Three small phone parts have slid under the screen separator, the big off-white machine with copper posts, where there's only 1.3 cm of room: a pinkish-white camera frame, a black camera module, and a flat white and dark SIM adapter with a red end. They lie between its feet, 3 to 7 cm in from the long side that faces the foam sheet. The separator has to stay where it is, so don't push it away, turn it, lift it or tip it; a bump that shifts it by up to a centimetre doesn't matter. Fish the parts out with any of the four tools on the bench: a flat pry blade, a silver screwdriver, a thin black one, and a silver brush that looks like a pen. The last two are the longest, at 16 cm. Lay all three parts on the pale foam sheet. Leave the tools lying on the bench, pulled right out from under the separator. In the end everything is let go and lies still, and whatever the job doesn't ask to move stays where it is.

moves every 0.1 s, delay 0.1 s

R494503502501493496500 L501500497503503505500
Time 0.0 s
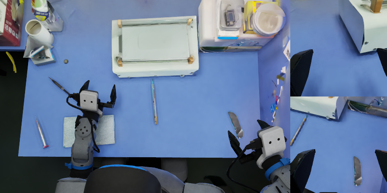C580 R562665258471559575594503534082e560659194 L461692295517533593598499482082e449682209

R489506503502487491500 L502499494506505509500
R482510505503478485500 L503499491511509515500
R479512506504474482500e500491491 L503498489514511519500
R476513507504471480500e503488492 L504497488516512522500
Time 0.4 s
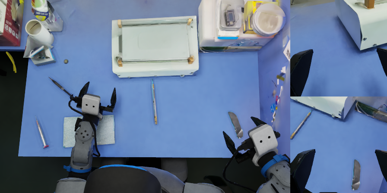C580 R557668259463562569584490553082e559659193 L462692292521527594596514474082e446680205

R475512508505470481500 L505496488517512522500
R474512508506469481500 L506495488517513522500
R477514507505470480500 L505496487517513522500
R476514507505470480500 L504497486516513522500
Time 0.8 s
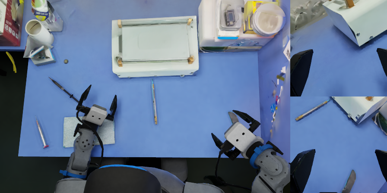C580 R549673262455567558556470577082e562655193 L464691288530516594583544466082e440677201

R476513507505470480500e515488512 L504498486516512522500
R476514506505471481500e516487514 L504499486516512523500
R476514506505471481500 L505500485516512523500
R476514506505471482500 L504501485515513523500
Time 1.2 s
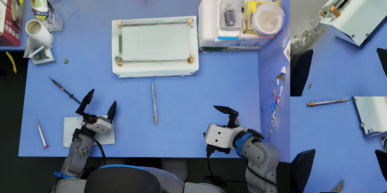C580 R540677264453575546518457589082e566652199 L465690283540508591563570466082e435673200

R477514505504470481500 L504501485515513523500
R477515503504471481500 L504502486515512523500
R478516502504471481500 L503503486516512523500
R477517501504471481500 L503504486516512523500
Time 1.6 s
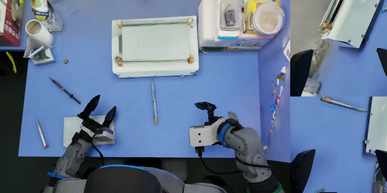C580 R533682266456583534476453585082e570650209 L468690278552504585538589473082e431670200

R477518500504471481500 L502505486515512523500
R476519498504471481493 L503505485515511523500
R477521496503471481493 L503506485516511523500
R477522495503470480491 L504506485516511523500
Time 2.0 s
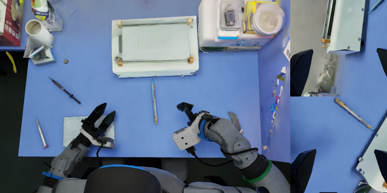C580 R524687267465590526439457567076e571650221 L470691273563504577510599486082e428668200

R477523494503470480495 L505506486516511524500
R479523494503471480492 L506507486516511524500
R480523494503471479494 L506508486516512523500
R481522494504471479492 L506509486516512523500
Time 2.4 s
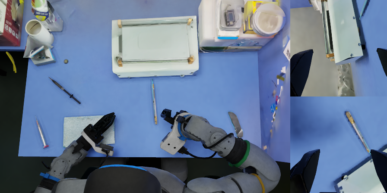C580 R515694266477595520412471539066e565655234 L473693268572509569483598505082e426666200

R481521495505471479494e477504537 L506509485516512523500
R483520496505472480492e477500536 L505508486515511521500
R483519496504473481495 L505507488514510520500
R486516495502480486500 L503506492510507515500
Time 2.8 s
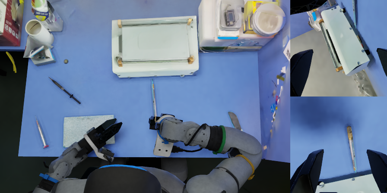C580 R507701264492598520401491505057e557657245 L476695263578517560462589525082e425665200

R491511498503485490500 L501504494508505511500
R497504501503492494500e493493513 L499503497504502506500e492493505
R498500503503495498500e497491510 L498502499502501504500e493493505
R499498502 L498502500
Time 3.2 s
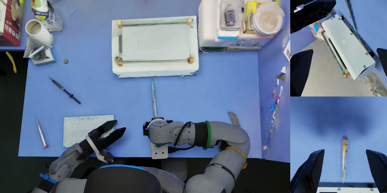C580 R506704264499598522400501492057e553658249 L477697261580521556455583533082e424664200

R498498500 L497500502
R497497501 L497500502
R497497502 L497500502
R497497502 L498500501
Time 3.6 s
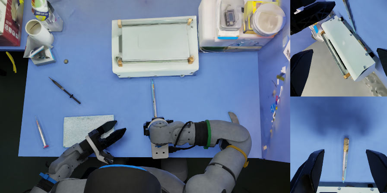C580 R506704263499598521400501492057e553657250 L477697261579521557455583533082e423663201

R498498502 L498500501
R499499501
hold
hold
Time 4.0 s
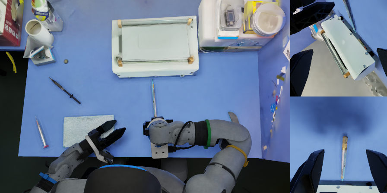C580 R505703263498598522400500491057e553657251 L477696262579521558454583533082e423663201

hold
hold
R500501501499500499481
R500502501498500499481
R500504501497501499489
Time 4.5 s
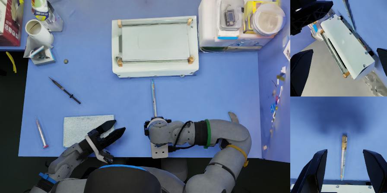C580 R505703264498598522400500491039e552656251 L476697262579521558454583532082e423663201

R500505501496501500500e498489509
R499504502496501500500e498486511
R501506500495501499500
R501508497495501499500
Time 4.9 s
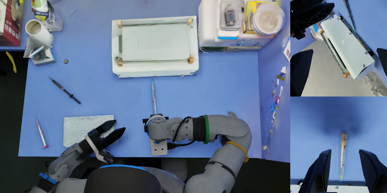C580 R505704265499598519400500491038e551653254 L476697262579521558454583532082e423663201

R501505499497501500500
R500504500498500500492e498491506
R500504500498500500492e498490507
R502506500497501499495
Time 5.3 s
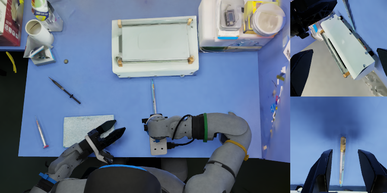C580 R504705265498599517400500490031e551652255 L476697262579521558454583532082e423663201

R503507498496502499500
R502505501497501499500
R500504501
R500504500
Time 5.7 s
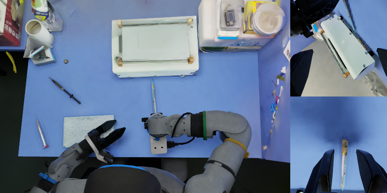C580 R505707265499599513400500492030e550650256 L476697262579521558454583532082e423663201

R500505500e498495504
R500505500e498494504
R501506500
R501506499
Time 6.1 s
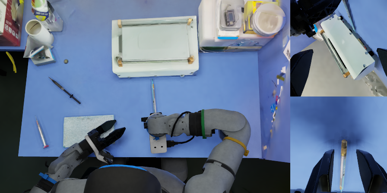C580 R505709265499599513400500490030e549650257 L476697262579521558454583532082e423663201

R501505500
R501505500
R500505500
R500506500
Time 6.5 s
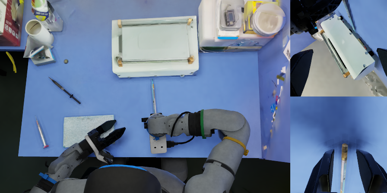C580 R505710265499599512400500491030e549650257 L476697262579521558454583532082e423663201

R501506501
R501506501
R501505501
R501505500
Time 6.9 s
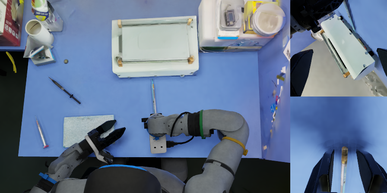C580 R505712265499599512400500491030e549651257 L476697262579521558454583532082e423663201

R501506500
R501506500
R500500500
R500500500
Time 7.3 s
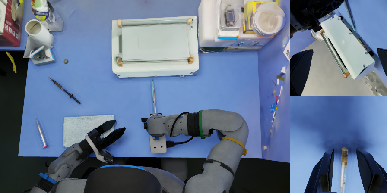C580 R505712265499599513400501491030e549651257 L476697262579521558454583532082e423663201

R500500500
R501500500
R501500500500500500471
R501500501500500500471
R501500500500500500484
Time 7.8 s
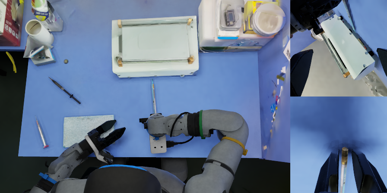C580 R505712265499599513400500491007e549651257 L476697262579521558454583532082e423663201

R501500501500500500494
R501500501500500500494
R500500500500500500494
hold
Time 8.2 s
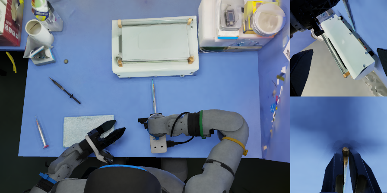C580 R505712265499599513400500491007e548651257 L476697262579521558454583532082e422662201

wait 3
R492498498500496500494 L492500499500501500500
R485496497499492499494 L485500499500503500500
R480497497499488499494 L476500499500504500500
R480500497498487499494 L472499499500504499500
R485502508498491499494 L469498499500504499500e485480513
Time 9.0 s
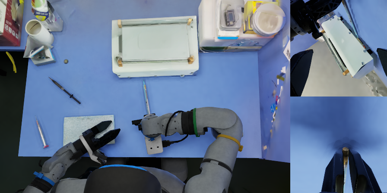C580 R498711264498599512402500479007e544650260 L470696261582521553456583535082e420659203

R489502520498495499494 L468498500500505500500e486481515
R492502531 L469499500500504500500
R491501535 L472499500500503499500
R492500537 L477499501
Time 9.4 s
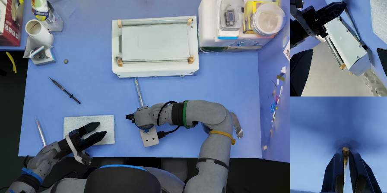C580 R494712273498599511404501474007e537648263 L460696259585521548459583537082e416654206

R492500537 L482499502501502500500
R492499538 L490499503
R493499538498501500494 L493500503
R494500537498503500494 L496500502e497495505
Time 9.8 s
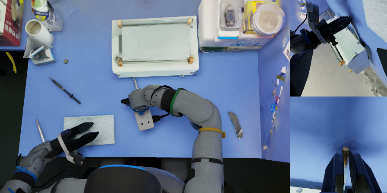C580 R490712285497599510404500473007e527646264 L457696259587520546460584538082e415652208

R496500534499505499494 L497500502e497495505
R497500523500513499494 L498500502
R498500513500521499494 L498501501
R494500505500526500494 L498501502
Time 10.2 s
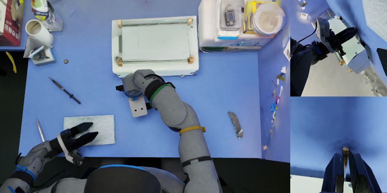C580 R487712292499600508402500480007e515646263 L456696259587520546460583538082e415651209

R491500501500527500494 L498500501
R488500499500526501494
R487500498499526501494
R486501497499525501494
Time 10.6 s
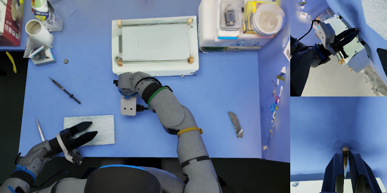C580 R484712293502600508401501514007e513648262 L456695260586520546460583539082e415651209

R488501498499526500494
R493501497499526500494
R497501497499527500494
R498501495500526500494
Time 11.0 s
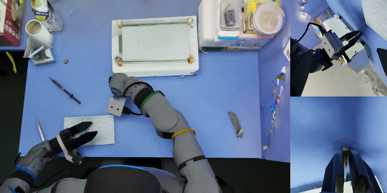C580 R480712292503600506409500542007e510649260 L456695260586520546460583539082e415651209

R499501493499526500494
R499501491499525500494 Le498496504
R499501491499525500494 Le498496504
R499501490499525500494
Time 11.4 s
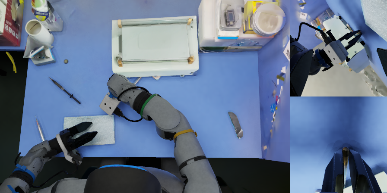C580 R480712290505600505426500567007e511651259 L456696259586521546459583538082e414651209

R499501491499525500494
R498501490499525501494
R497501490499525500494
R497498490499520500494
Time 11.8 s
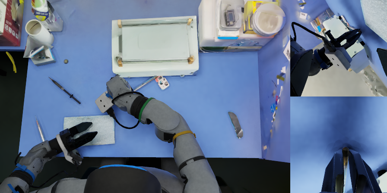C580 R479712287505600503449500586007e511652259 L456696259586521546460583538082e414650210

R499495492499516500494
R505489493500507500494
R508485492500500500494
R524488482501484499494
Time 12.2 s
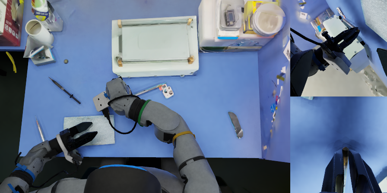C580 R481709284504600500461502592007e516653259 L456696259586521546460583538082e414650210

R536493473501470499494
R548497465502459500494
R547497459501453501494
R548497460501451501494e565477491
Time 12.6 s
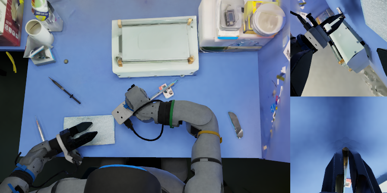C580 R499708275506600502430503572007e536651260 L456696259586521546460583538082e414650210

R548497463500451502494e558469486
R549500467498451501494
R550502471497451501494
R545502483498454501494
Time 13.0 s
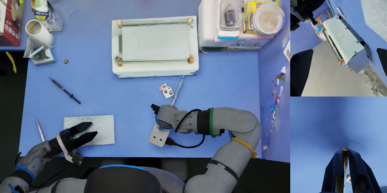C580 R518707267503600506403501525007e556641255 L456696259586521546460583538082e414650210

R543504489498459500494
R532505493498469500494
R526505496498479499494
R513503498499489499494
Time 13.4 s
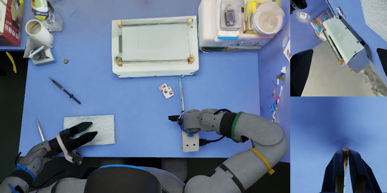C580 R530708265499600506401499486007e563633250 L456696259586521546460583538082e414650210

R508502499499495499494
R503501500
R503500500
R503500501
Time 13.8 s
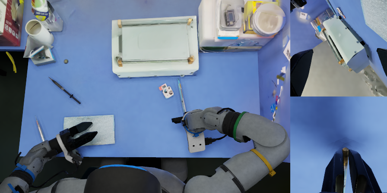C580 R531708264499600505402500481007e563633249 L456696259586521546460583538082e414650210

R503500501
R502500500
hold
hold
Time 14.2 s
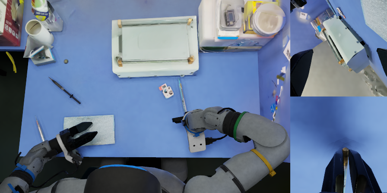C580 R531708264499600505402500481007e563633249 L456696259586521546460583538082e414650210

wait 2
R498505500499501500494
R496511500
R495511508498501500494
R496509516498501499494
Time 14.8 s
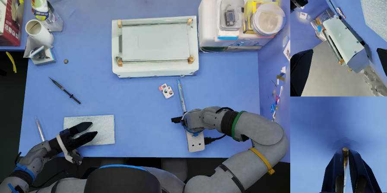C580 R531710265499600504402500482007e562634251 L456696259586521546460583538082e414650210

R496505527
R496502532
R496500535
R496500536
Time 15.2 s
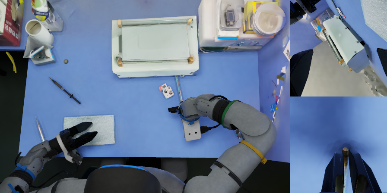C580 R529712276501600503402501480007e556636257 L456696259586521546460583538082e414650210

R495500537
R496499538
R497500535499500501494
R499500531499498500494
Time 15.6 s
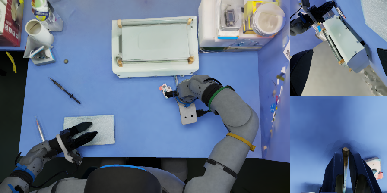C580 R525712288499600502402499480007e547637262 L456696259586521546460583538082e414650210

R501500520499490499494
R503500509500484498494
R503501501500479498494
R502501498500476498494
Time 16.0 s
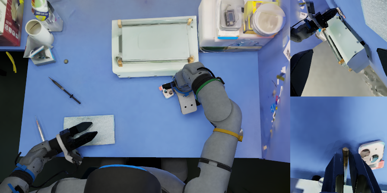C580 R524712292498600501406498465007e540638265 L456696259586521546460583538082e414650210

R499501495499475498494
R498501494500475498494
R497501493500475499494
R496501492500475499494
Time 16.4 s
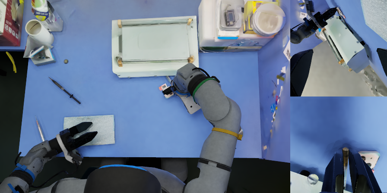C580 R523712290499600500421499439007e540636265 L456696259586521546460583538082e414650210

R495502488499476499494e505499499
R494502484499476499494e506499498
R492501480499475499494 L508499504494495504500
R491502478499475499494 L516499507489489508500
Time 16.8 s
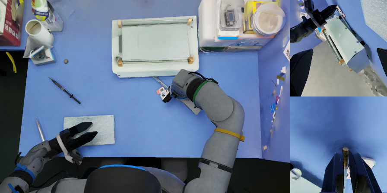C580 R521712286500600500441500419007e541634265 L456696260585523547457583536082e414649210

R491502478499475499494 L526496511483484511500
R493502479499476499494 L532494514480480512500
R497495485499484500494 L535493515478479513495
R500489492499491500494 L535493513477478513495e502517510
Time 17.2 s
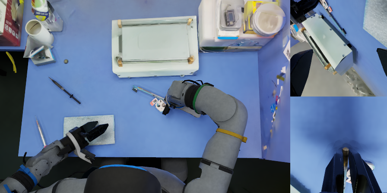C580 R519712278500600499466499406007e543632264 L465696264568548556439579505080e414648211

R512486496500500500494 L535496510476479513495e510539515
R521487497501505499494 L535500504473479513500
R539493490500512499494 L537505500472479513500
R548497486500515500494 L536509497471480515500
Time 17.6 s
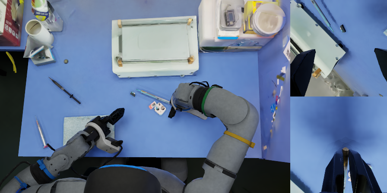C580 R525708277500600499463499407007e547629262 L475693271546568557433569472075e419659219

R555500483500518500494 L539513497472480517493
R555501482500517500494 L539517500473479519493
R549502483500515500494 L537525498471477520492
R546502485500513500494 L533538490466473521495
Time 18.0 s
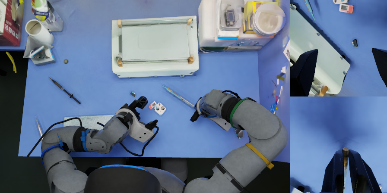C580 R544707272500600500442500418007e559626253 L493692276526586544434549443068e440666250

R530506490499508500494 L527537496469471523493
R520510495499505499494e501501499 L530525504474474518500
R508514499e496504507 L529511509482481512500
R505515498 L523504510488487507500
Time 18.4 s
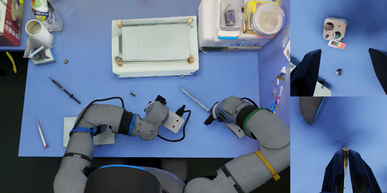C580 R554709269500600499436499424007e563626249 L507704273494599510450505414060e467656262

R503510499 L512500508495493503500e521488498
R503505499 L508497505e511490501
R503501500 L505496502
R502501499 L504497501
